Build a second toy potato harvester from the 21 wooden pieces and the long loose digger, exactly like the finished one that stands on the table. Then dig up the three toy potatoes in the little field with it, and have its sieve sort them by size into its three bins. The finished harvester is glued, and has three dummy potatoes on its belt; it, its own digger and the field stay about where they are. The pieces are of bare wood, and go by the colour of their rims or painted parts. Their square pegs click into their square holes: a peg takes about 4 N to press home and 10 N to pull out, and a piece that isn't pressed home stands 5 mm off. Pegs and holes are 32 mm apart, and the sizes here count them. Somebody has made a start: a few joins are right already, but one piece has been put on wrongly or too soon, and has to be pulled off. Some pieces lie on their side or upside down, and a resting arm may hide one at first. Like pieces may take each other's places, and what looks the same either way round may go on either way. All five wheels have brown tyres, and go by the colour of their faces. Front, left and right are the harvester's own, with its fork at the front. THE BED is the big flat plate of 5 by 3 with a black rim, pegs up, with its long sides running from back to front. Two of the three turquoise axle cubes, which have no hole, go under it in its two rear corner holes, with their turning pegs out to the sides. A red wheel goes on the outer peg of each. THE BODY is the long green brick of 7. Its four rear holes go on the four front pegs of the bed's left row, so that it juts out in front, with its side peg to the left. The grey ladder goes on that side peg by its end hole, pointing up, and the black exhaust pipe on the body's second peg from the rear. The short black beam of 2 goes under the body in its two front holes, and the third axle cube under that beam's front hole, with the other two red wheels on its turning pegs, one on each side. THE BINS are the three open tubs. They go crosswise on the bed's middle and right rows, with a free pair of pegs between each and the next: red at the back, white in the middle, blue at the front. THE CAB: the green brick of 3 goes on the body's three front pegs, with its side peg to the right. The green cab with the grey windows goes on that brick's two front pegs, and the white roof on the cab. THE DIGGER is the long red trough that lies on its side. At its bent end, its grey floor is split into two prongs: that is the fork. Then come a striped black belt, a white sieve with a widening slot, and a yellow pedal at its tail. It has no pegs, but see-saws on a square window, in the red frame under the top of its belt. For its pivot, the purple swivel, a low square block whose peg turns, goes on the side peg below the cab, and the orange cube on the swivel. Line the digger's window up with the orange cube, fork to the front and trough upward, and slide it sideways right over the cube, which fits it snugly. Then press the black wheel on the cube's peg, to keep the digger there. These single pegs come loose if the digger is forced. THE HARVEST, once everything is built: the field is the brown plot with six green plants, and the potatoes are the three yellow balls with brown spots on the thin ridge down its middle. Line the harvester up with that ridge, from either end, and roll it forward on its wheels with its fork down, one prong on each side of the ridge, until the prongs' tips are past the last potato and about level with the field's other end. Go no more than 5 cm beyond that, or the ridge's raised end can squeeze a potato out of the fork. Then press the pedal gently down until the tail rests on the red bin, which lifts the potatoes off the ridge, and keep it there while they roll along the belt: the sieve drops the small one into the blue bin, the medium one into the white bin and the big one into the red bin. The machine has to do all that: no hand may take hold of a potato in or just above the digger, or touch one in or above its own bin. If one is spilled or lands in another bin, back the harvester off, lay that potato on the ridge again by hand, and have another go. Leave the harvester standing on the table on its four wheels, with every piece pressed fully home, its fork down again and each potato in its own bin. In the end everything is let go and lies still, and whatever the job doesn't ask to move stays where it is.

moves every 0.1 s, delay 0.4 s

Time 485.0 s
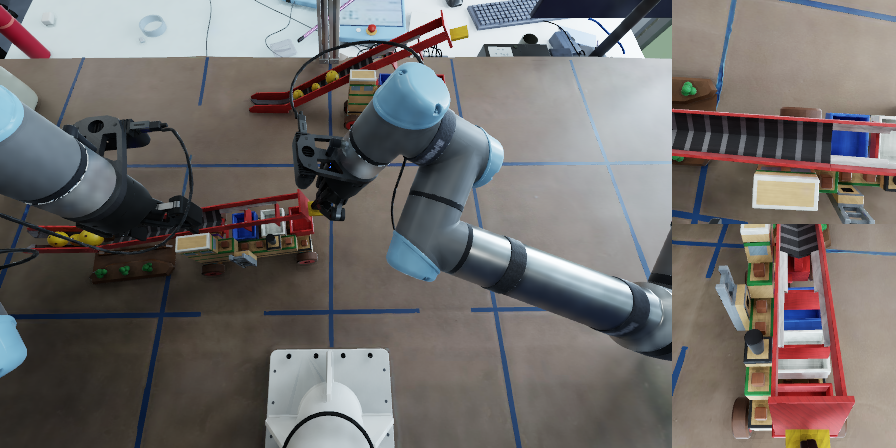C571 R491637306459591493488502599001 L430618287501600501599499513084

R503520500
R503514500
R502510500
R502506500
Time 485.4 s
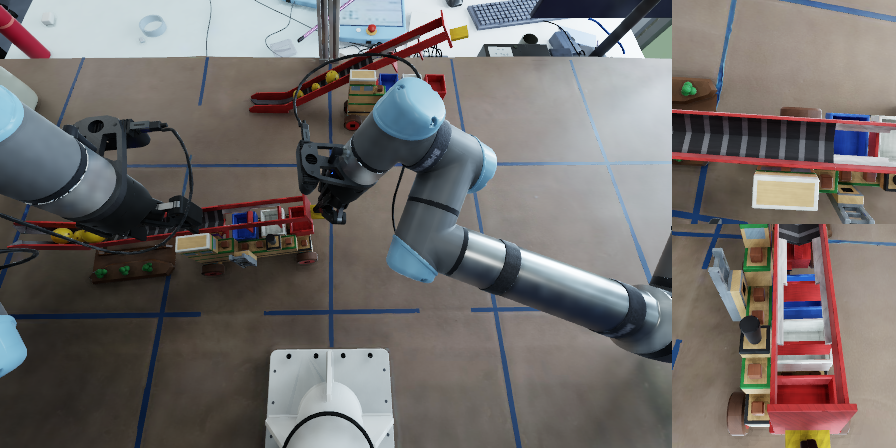C571 R491643306459591493488502599001 L430618287501600501599499513084

R502504500
R502503501
R502502501
R502502501
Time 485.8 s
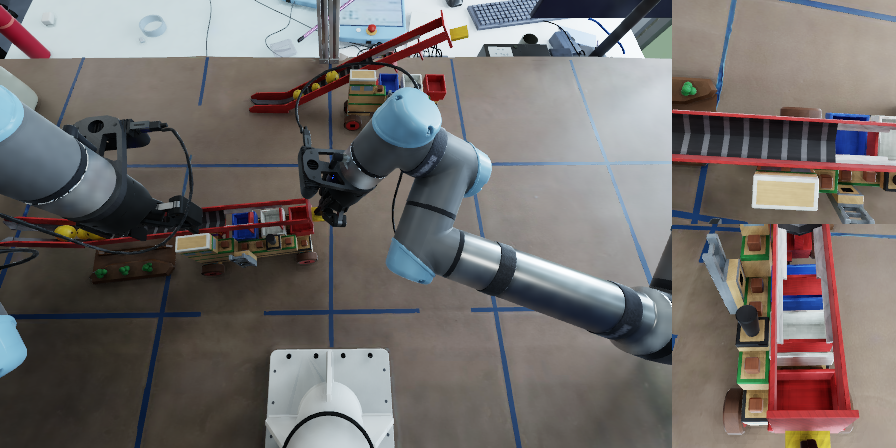C571 R492646306459591493488502599001 L430618287501600501599499513084

R502501500
R501501500
hold
hold
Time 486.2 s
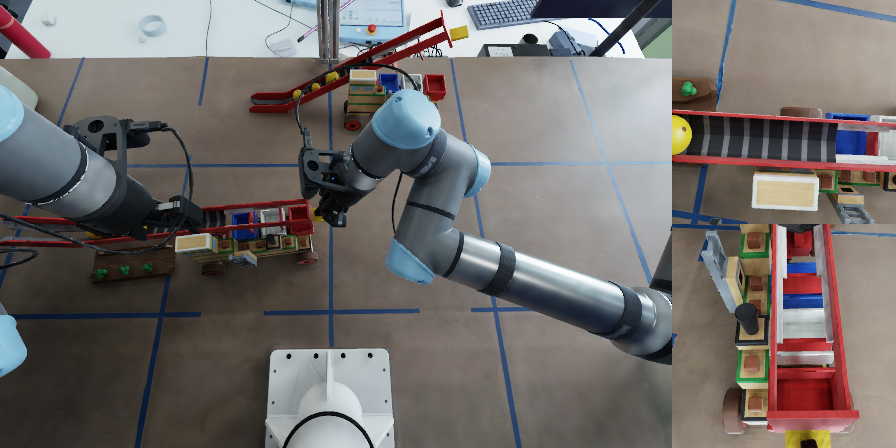C571 R492646306459591493488502599001 L430618287501600501599499513084

hold
hold
hold
R499500500
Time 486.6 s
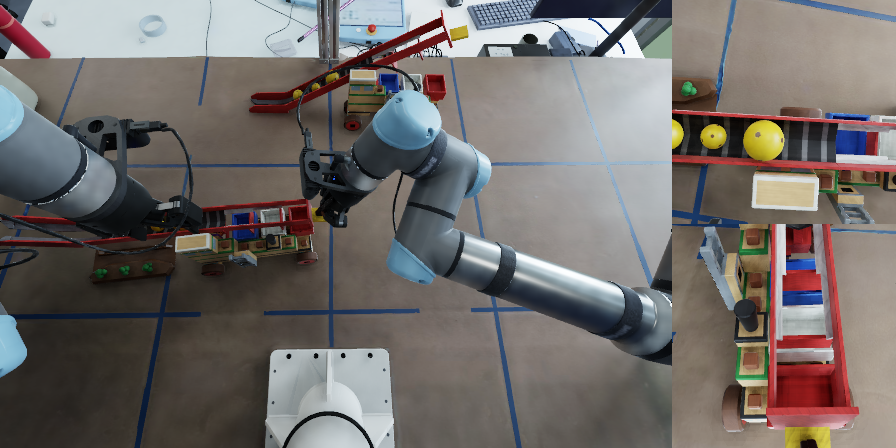C571 R492647306459591493488502599001 L430618287501600501599499513084

R499501500
R500502500
R500502500
R500503500
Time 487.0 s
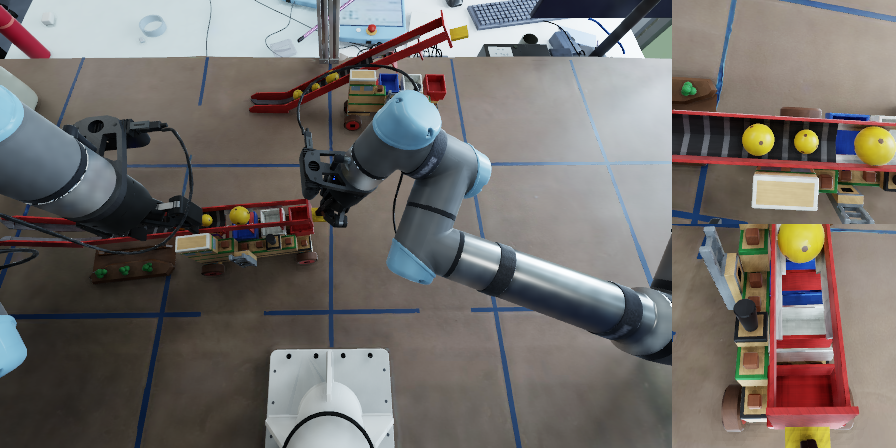C571 R492647306459591493488502599001 L430618287501600501599499513084

R500503500
R500503500
R500503500
R500503500
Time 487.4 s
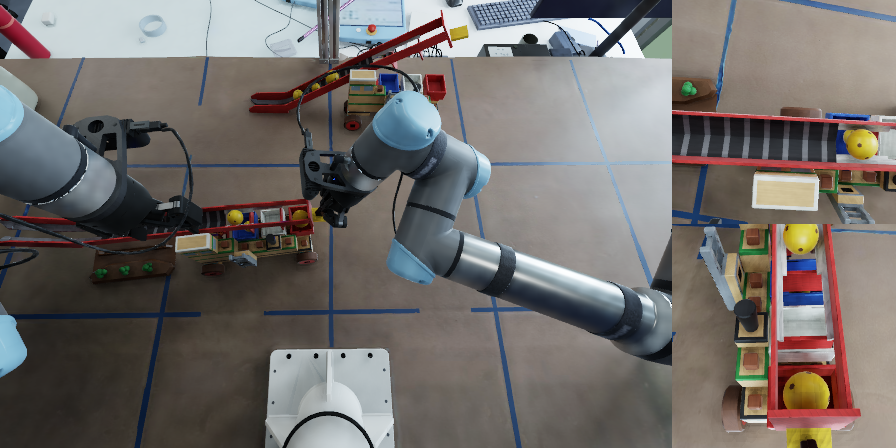C571 R492647306459591493488502599001 L430618287501600501599499513084

R500503500
R500503501
R500503501
R500500500
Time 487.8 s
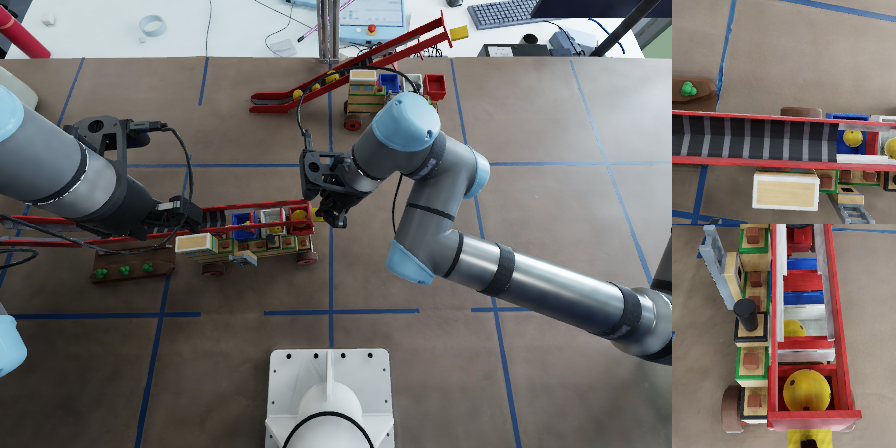C571 R492647306459591493488502599001 L430618287501600501599499513084

hold
R500499500
R500498499
R500497499
